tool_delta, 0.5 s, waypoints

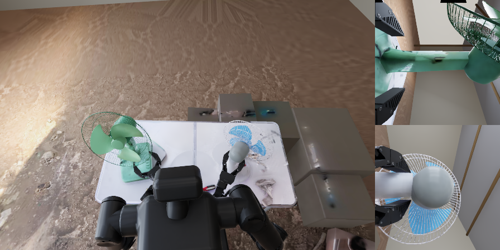R 255 1079 529, 42 -32 85, 90 2 -44, 62. L -310 1179 565, -68 -9 73, 73 0 68, 108. Camera 1304, -1 83 56, 100 2 0

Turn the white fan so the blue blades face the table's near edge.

R499499500500501500541 L500500500500500500499
